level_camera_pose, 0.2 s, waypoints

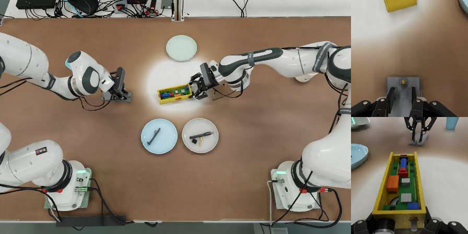R 60 1036 542, -83 53 -17, -21 -1 98, 71. L -288 1030 518, 38 93 -4, -11 0 -99, 31. Camera 1055, -1 94 35, 100 1 0
R515759385417553483479499598071 L428758379538593496489500401031

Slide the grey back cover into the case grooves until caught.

R516761387417554483480500598030 L429751379537593496489500401000
